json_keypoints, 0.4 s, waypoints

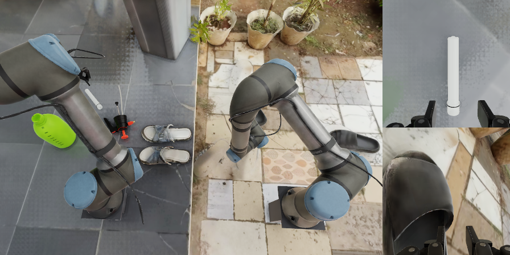R 597 -306 88, 72 -35 -60, 23 -69 68, 28. L 564 639 279, -1 -1 -100, 69 -73 0, 51. Camera -114 0 1269, 42 5 -91, 5 -100 -3
{"right": {"points": [511.2, -263.0, 159.7, 591.9, -289.0, 71.5, 602.7, -322.0, 104.0]}, "left": {"points": [564.9, 639.9, 398.5, 588.4, 612.8, 278.7, 539.8, 664.2, 278.4]}}

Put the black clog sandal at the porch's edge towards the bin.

{"right": {"points": [548.9, -281.3, 120.0, 630.1, -307.2, 32.2, 640.4, -340.8, 64.5]}, "left": {"points": [564.7, 639.8, 398.4, 588.4, 612.7, 278.6, 539.6, 664.2, 278.3]}}
